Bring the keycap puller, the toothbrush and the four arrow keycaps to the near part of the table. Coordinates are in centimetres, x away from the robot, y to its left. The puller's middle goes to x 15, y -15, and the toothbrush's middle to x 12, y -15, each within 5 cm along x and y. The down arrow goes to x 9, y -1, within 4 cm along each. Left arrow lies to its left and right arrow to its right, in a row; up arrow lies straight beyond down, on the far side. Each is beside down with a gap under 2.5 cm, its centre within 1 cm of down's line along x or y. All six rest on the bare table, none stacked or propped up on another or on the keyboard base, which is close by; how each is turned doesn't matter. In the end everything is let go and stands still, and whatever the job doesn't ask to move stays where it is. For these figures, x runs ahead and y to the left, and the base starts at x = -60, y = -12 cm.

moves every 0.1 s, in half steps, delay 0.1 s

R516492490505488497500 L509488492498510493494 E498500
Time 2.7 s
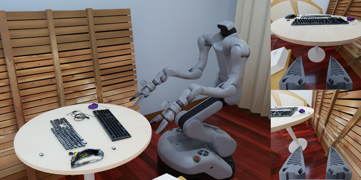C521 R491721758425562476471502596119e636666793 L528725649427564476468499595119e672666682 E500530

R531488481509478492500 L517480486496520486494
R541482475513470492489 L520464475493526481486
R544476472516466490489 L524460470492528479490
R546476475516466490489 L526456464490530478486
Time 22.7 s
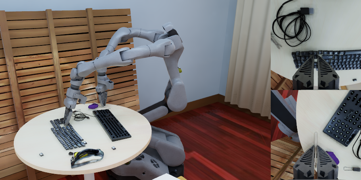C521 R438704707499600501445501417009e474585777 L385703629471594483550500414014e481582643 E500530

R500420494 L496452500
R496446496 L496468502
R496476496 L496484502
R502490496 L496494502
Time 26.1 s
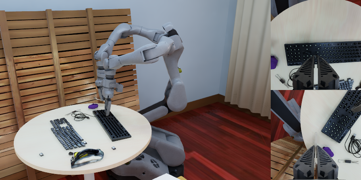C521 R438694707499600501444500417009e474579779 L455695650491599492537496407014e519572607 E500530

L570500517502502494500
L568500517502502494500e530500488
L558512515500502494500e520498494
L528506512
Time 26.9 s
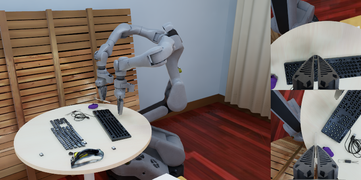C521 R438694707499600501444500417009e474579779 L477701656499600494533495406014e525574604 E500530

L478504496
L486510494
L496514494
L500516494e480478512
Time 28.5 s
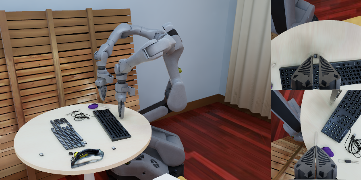C521 R438694707499600501444500417000e474579779 L475705656497600494534495406027e520567608 E500530

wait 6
L500492500
L500484500
L484464498502490500500
L470446496504480500500e512468504
L462450494502480504500e508464508
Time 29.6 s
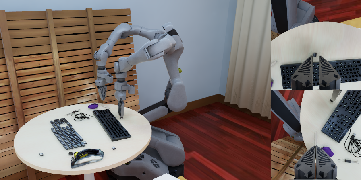C521 R438694707499600501444500417000e475579779 L474699655499600495539496408027e521565608 E500530

L446470487502474506500
Re502486496 L440488483506464504500
Re502484494 L436500479506460502500
R494498502 L440504481506460502500e470488518
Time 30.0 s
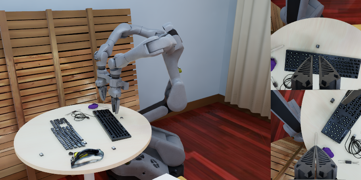C521 R438694707500600501445500417000e475578778 L461694652496600498562501421027e519561610 E500530

R516496492500508500500 L442506481504460502500e470488520
R534492482500516500500 L438502479504460502500
R550490469498526500500 L442506479504460502500
R556494467500534502500 L442506479506460502500
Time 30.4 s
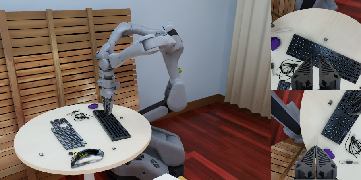C521 R446693702500600500433500425000e475576775 L448694649494600501581505442027e514560613 E500530

R558498469502536502500 L442506479506460502500
R560500471502536500500 L442506479504460502500
R560502471500536500500 L442506479504460500500
R560506473502536500500 L442508479506460500500
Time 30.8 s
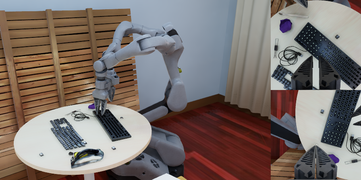C521 R456692696500600499418499443000e476576770 L437694646492600503593508463027e509560616 E500530

R562520477502532500500e502544466 L442508479504460502500
R560532477502528500500e504558466 L444508479504460502500
R550546491504516498500 L442508479504460502500
R534548494 L442508477504460500500
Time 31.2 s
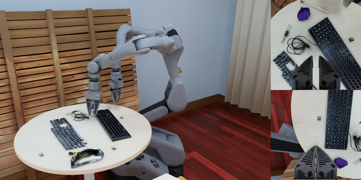C521 R466696690499600499409499458000e477583765 L425694642489599504599511491027e503562620 E500530

R520530496 L444508479506460500500
R512514504 L444508479506460502500
R504506506 L444508479504460502500
R504506506 L442508479504460502500
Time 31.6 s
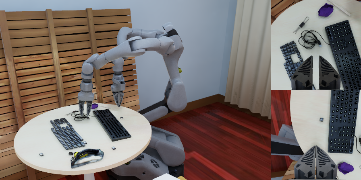C521 R468699689499600499409499458000e478586763 L412694639486599506597512520027e496565625 E500530

R504506506 L442510479504462500500
R504506506 L444512479504464500500
R500504506 L468512490502478500500e476528520
R498502506 L474516492502486500500
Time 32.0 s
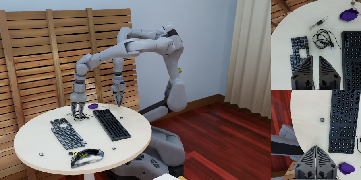C521 R469700689500600500409500459000e478586762 L401694636483598505590513541027e490569631 E500530

R498502504 L474520486502488498500
L472518490502488498500
L476514500502492500500
L486510504
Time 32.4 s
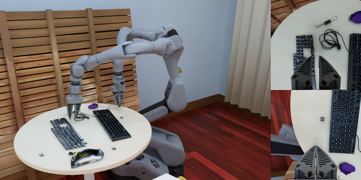C521 R469700690500600500409500459000e478586762 L395696633483598504587513548027e486573635 E500530

L490510504
L488508504
L488510504
L490508504
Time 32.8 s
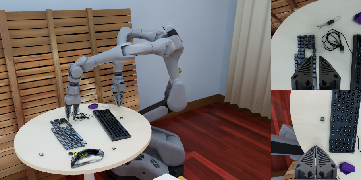C521 R469700690500600500409500459000e478586762 L392697632483598504587513548027e484576639 E500530

L492508502
L492508502
L492508502
L492508502
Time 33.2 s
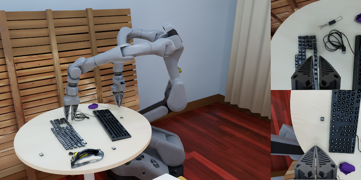C521 R469700690500600500409500459000e478586762 L391698632483598505587513548027e482577641 E500530

L496506502
L500504502
L500504502
L500504502
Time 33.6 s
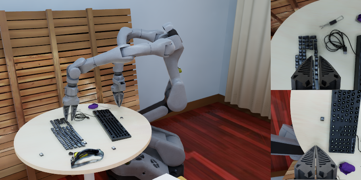C521 R469700690500600500409500459000e478586763 L390698632483598505587513548027e481579642 E500530

L500502502
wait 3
R482496510500492500514 L496516504500498500500
R464492520500482500509 L490530506500496498500
R448484523498474500512 L494532506
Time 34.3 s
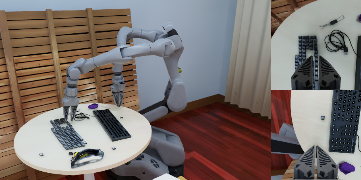C521 R465700693500600501413500451011e477583766 L389702632483599504586512550027e480581644 E500530

R442482525498470500507 L498530508
R438484527498468500511 L500520506
R438488527498470500507e492498540 L502514504
R438492527498470500506e492508538 L500508504
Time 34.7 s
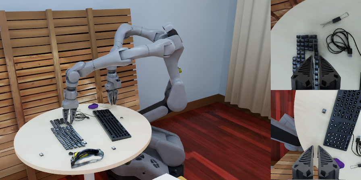C521 R453697698499600500424499435022e476580772 L389705632484599504586512550027e479585648 E500530

R444500531500470498500 L500504504
R446504531500470498500 L500502504
R452504528500472498500
R462504524500478498500
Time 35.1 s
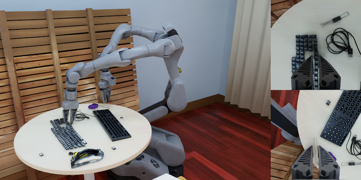C521 R442697704499600500439500421024e475581777 L389706632484599504586512550027e479586648 E500530

R482504512500488498500 L500500504502498500495
R498504506 L500500502502498500495
R502504504 L500500500500500500492
R502504504 L500502500500500500492
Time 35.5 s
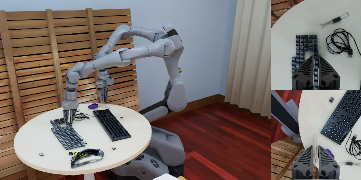C521 R439697705500600500443500418024e474582778 L389706633484599505586512550020e479586648 E500530

R502504504 L500502500500500500492
R502504504 L500500500500500500494
L500500500500500500494
L500500500500500500495
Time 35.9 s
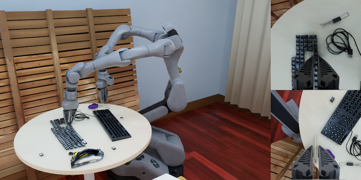C521 R440697705500600500443500418024e474582778 L389706633484599505586512550014e479586648 E500530

L500500500500500500495
L500500500500500500506
hold
L500486500
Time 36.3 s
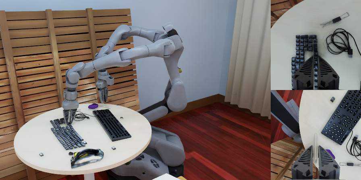C521 R440697706500600500443500418024e474582778 L389706633484599505586512550014e479585648 E500530

L500474500
L498470498
L498478496
L500482496
